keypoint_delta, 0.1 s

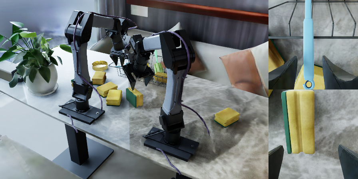R 20 651 1114, -20 91 37, 86 -2 51, 73. L -84 640 1332, 17 93 33, 89 0 -45, 33. Camera 757, 0 52 85, 100 0 0

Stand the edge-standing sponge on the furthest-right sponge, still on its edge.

R489498502497493507488496504 L500500500504500498496500502
